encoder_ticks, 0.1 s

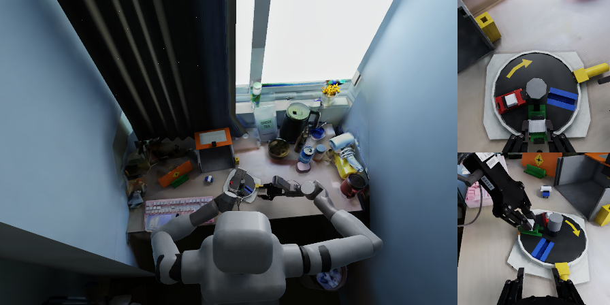R joints 23 63 -51 -94 38 -3 44, 385 -140 50, 21 84 -50, 97 -24 0, 39. L joints -32 20 63 -110 -94 49 74, 396 -22 47, 50 -26 -83, -46 -89 0, 23. Camera -105 27 1335, 50 -1 -87, -5 -100 -2
2304,2769,1470,980,2478,2010,2554,39,1682,2280,2762,791,973,2611,2888,23

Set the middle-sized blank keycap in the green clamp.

2388,2717,1489,1088,2424,2043,2686,38,1655,2272,2773,818,965,2604,2877,20
